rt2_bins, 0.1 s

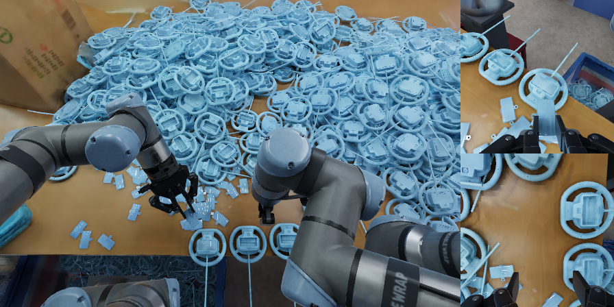R 252 -84 109, 0 0 -100, -100 0 0, 67. L 234 114 96, -53 -34 -77, -58 81 4, 23. Camera 78 -1 750, 45 0 -89, 0 -100 0

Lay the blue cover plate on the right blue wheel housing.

0 128 128 128 128 128 128 61 132 119 124 129 125 143 254
